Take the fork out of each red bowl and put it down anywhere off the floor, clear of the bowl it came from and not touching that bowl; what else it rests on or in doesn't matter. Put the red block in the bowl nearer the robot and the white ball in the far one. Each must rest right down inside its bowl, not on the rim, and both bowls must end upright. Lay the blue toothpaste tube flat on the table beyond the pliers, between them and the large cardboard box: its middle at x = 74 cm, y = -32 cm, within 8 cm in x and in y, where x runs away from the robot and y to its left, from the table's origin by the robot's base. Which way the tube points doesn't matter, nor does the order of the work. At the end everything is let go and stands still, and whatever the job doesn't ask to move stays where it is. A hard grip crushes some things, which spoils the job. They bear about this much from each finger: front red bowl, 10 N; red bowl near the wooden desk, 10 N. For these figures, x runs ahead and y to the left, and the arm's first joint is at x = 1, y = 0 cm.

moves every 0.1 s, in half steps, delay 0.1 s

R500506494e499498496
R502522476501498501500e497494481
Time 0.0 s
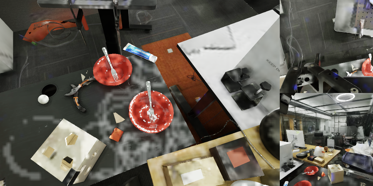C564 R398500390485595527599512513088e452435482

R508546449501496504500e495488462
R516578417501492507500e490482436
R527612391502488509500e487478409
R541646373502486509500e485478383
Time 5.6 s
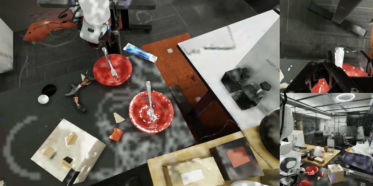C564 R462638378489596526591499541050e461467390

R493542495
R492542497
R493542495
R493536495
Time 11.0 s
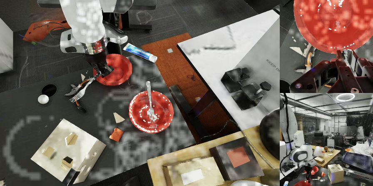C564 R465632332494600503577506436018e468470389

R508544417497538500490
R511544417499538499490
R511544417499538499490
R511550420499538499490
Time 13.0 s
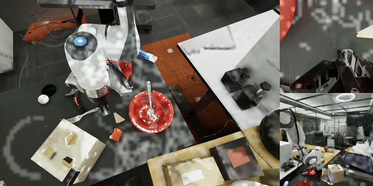C564 R467651305496600498542500409031e472497379

R501520501503500497511
R503512500
R506504500
R506498500
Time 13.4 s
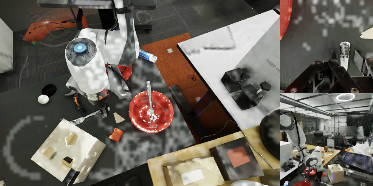C564 R467653305496600499542500409037e472499378

R504494502
R501494501
R500494503
R500494503
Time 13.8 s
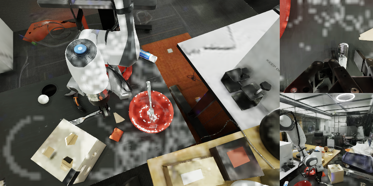C564 R467653304497600499543500410037e472499378

R500496503
R501472501500498500500
R504450499
R514428482501486499500
R523412471503476500500
R527420464503468500500
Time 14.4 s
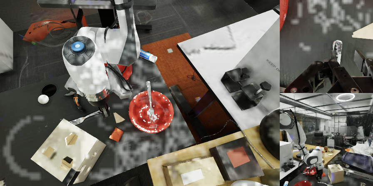C564 R469647301498600498547499412037e472496379

R530436459504464502500
R530460453504460502529
R529478449503460503529
R527490443501460501527
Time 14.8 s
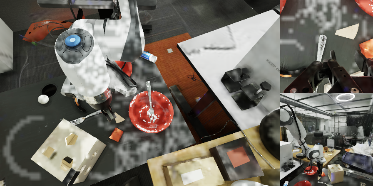C564 R475637294499600500563500422049e471492380

R524500437501460501517
R515510451500470503508
R513518452500472503500
R513522455500474503500
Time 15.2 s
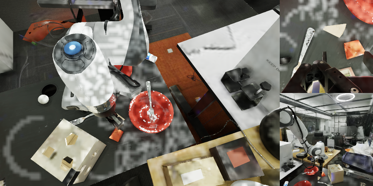C564 R478635288501600501575500433066e470494379

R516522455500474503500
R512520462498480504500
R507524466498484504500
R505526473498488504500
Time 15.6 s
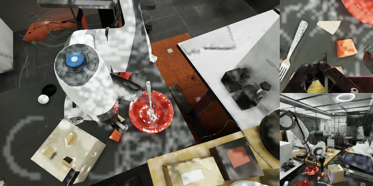C564 R480635283501600501581500441066e469499378

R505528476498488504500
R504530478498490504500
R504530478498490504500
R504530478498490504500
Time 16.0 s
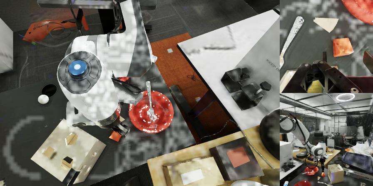C564 R481637281501600501584499445066e469503377

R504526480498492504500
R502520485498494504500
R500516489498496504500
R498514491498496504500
